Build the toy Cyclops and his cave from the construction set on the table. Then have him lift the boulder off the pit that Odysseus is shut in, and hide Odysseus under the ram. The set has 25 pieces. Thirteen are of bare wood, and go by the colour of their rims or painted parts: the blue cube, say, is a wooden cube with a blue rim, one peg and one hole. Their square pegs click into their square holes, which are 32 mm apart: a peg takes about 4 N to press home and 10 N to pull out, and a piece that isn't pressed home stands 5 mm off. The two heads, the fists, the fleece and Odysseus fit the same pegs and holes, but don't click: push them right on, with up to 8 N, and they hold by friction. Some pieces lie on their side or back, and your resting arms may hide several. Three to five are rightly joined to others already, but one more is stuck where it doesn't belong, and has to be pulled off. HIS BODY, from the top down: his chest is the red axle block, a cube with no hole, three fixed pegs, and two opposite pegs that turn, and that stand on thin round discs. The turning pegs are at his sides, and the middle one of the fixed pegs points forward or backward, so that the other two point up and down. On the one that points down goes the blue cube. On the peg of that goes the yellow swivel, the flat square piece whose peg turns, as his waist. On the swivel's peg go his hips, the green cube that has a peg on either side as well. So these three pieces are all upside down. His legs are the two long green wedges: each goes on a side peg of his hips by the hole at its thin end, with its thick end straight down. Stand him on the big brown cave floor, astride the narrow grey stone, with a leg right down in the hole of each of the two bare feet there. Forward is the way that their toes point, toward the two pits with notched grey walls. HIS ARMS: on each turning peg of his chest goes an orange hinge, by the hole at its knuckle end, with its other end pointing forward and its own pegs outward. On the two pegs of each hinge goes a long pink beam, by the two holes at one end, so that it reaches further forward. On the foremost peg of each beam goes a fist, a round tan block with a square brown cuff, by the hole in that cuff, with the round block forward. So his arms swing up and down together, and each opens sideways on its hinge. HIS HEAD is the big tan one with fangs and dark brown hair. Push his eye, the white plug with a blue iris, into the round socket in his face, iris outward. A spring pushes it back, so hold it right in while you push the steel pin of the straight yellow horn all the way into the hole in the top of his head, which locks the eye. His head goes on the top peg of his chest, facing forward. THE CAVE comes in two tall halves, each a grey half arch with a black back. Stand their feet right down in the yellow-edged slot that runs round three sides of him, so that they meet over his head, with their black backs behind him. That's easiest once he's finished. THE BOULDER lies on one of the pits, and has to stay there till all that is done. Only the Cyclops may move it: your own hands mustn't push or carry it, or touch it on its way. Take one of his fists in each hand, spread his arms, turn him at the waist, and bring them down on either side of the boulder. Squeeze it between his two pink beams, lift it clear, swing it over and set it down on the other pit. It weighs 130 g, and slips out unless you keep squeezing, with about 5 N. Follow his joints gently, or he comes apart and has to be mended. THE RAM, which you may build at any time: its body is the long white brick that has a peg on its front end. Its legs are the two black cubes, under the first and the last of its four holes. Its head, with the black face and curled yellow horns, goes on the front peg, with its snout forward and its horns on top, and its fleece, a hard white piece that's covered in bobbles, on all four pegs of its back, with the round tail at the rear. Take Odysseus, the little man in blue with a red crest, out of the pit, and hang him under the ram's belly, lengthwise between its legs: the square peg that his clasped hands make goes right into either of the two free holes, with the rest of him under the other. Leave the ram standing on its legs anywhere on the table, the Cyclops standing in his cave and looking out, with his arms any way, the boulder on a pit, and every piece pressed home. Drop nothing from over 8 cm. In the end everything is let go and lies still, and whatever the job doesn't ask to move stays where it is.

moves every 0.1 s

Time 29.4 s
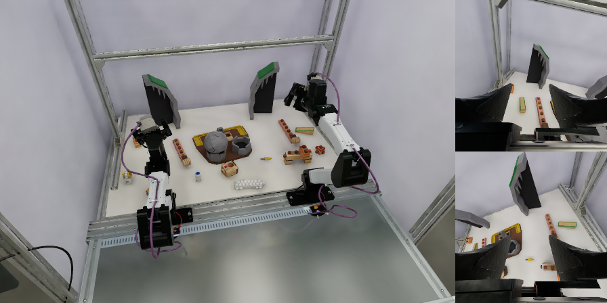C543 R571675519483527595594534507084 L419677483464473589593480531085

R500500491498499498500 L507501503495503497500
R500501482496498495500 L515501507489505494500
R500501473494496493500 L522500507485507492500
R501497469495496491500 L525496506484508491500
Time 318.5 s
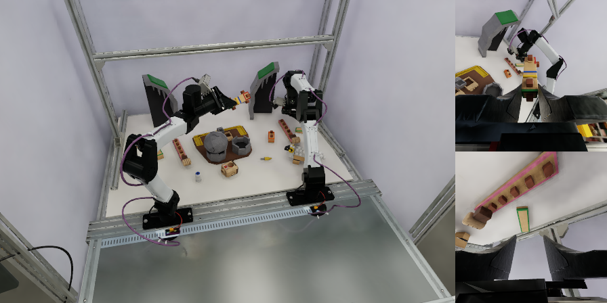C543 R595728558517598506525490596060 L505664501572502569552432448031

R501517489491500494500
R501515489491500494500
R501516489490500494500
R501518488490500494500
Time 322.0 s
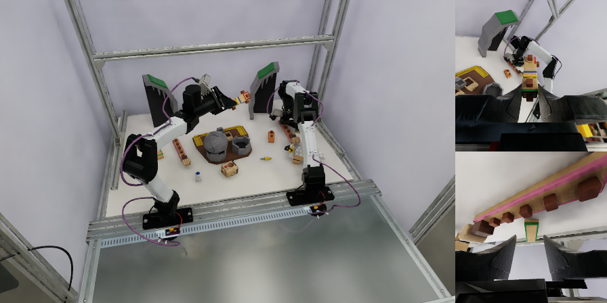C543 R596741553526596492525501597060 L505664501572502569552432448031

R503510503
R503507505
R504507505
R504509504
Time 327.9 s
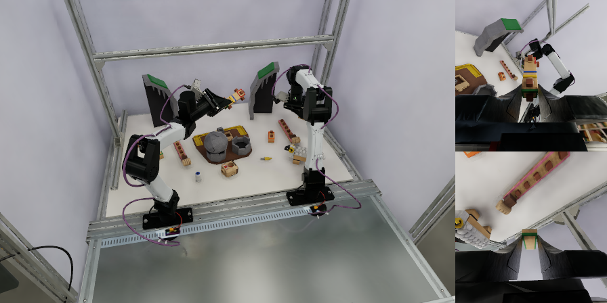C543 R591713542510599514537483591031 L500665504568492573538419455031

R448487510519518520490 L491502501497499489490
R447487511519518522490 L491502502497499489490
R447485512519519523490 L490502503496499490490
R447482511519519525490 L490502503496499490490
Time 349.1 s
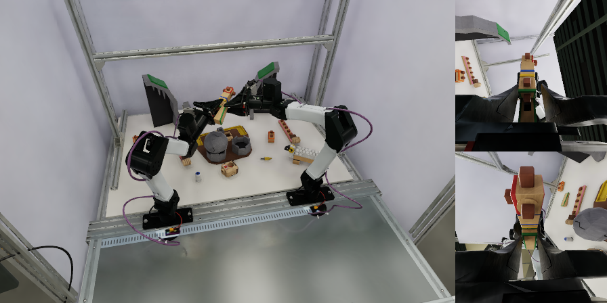C543 R496667497403509524515596524031 L494666504547467582480406473048

R502502503 L497507506498498502500
R502501503 L497507506498498502500
R502501503 L497507506498498503500
R502500503 L497507506498498503500
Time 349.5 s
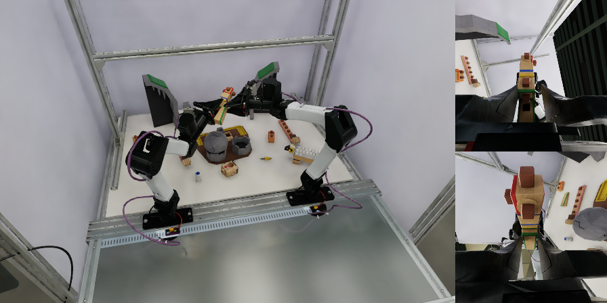C543 R496668497403510524516596524031 L494666503547467582479406474048

R502500503 L497507506498497503500
R502500503 L497508506498497503500
R502500503 L497508506498497503500
R502500503 L497507506498497503500
L497507506498497503500
L497507506498497503500
L497507506498497503500
L497507506498497503500
L497507506498498503500
L497507506498498503500
L497507505499498503500
L497506505499498503500
L497506505499498503500
L497506505499498503500
L497506505499498503500
L497506505499498503500
L498506505499498502500
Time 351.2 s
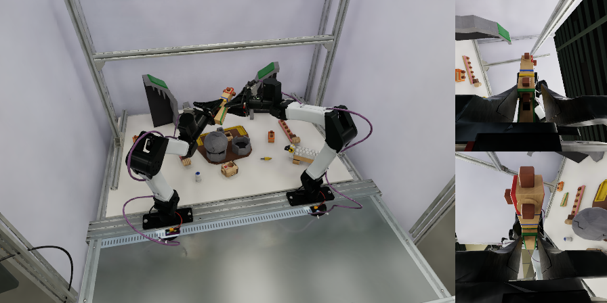C543 R497668497404510525516596524031 L494667504547468582480405474048

L499505504
L498504503
L498504503
L498504503
L498504503
L498504503
L498504503
L499503503
L499503503
L499503503
L499503503
L489507497
L480510492499499501500
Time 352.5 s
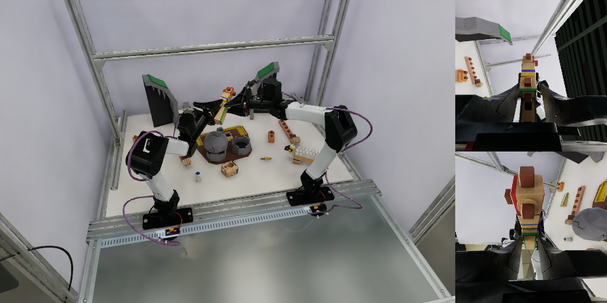C543 R497668497404509525516596524031 L493669504547469583482405475048

L473514487498499503500
L472508482499500503500
L474510486497500507512
L476517491494500512512
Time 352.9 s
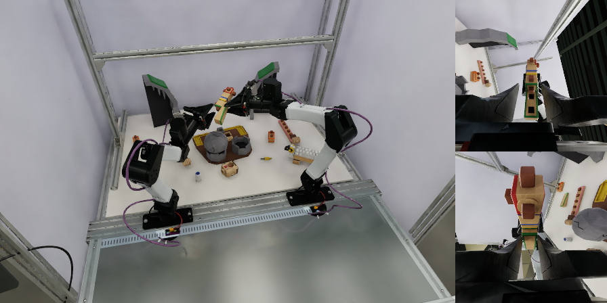C543 R497668497404509525516596524031 L482672501544472586487404475055

L476526498491500517509
L475533502488500521500
L475539504486500523500
L475539504485500524500
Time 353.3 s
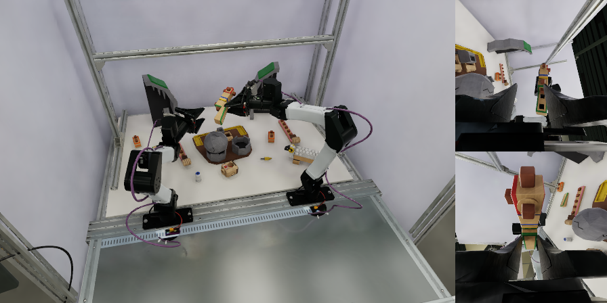C543 R497668497404509525516596524031 L471681503542490590506401486060

L475533504486500525500
L474528503487500525500
L473527503487500526500
L472529503487500526500
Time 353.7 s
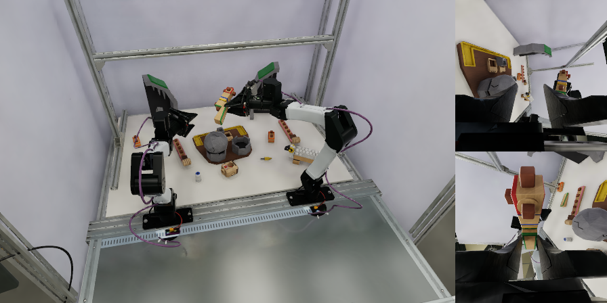C543 R497668497404509525516596524031 L460690505538512592529404501060

L471530503487500526500
L469532503486499526500
L468534503486499525500
L467532504486498526500
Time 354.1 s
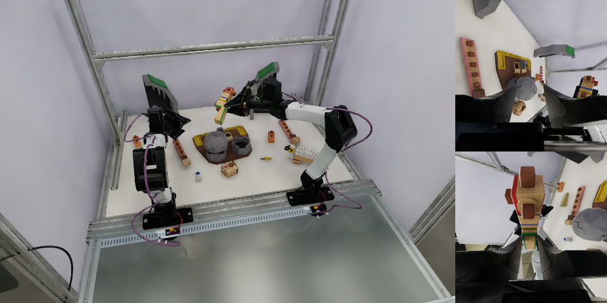C543 R497668497404509525516596524031 L450699506530533589551415514060

L465531505487497526500
L463529506487496527500
L460528506488496527500
L459527507488495527500
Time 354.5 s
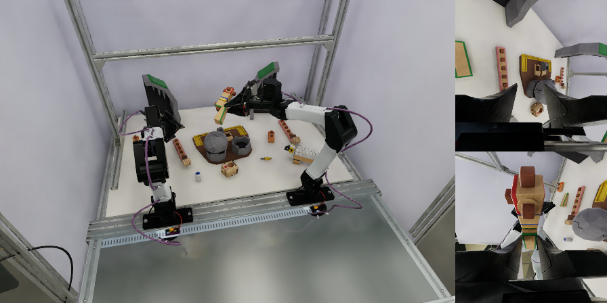C543 R497668497404509525516596524031 L440709508518551584569432527060

L458526507488495527500
L457525507488495528500
L457523508489494528500
L456522508489494528500
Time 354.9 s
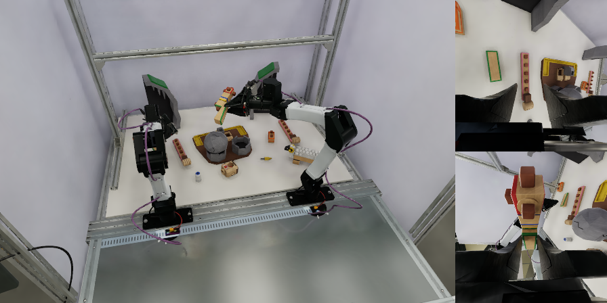C543 R497668497404509525516596524031 L429718509501564576582455537060

L456521509489494528500
L457520510490494527500
L468511508493496521500
L472508508495496518500
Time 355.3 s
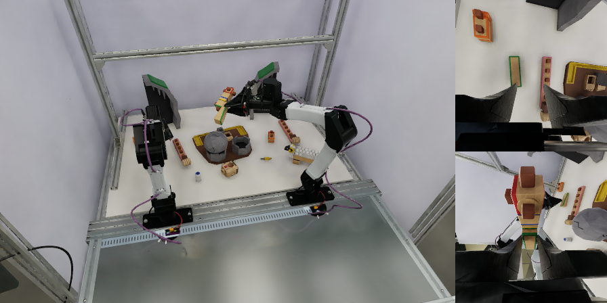C543 R497668497404509525516596524031 L419727510484572567587479544060

L475504511497497516500
L476503514498497515500
L482500513500498512500
L486498514502498510500
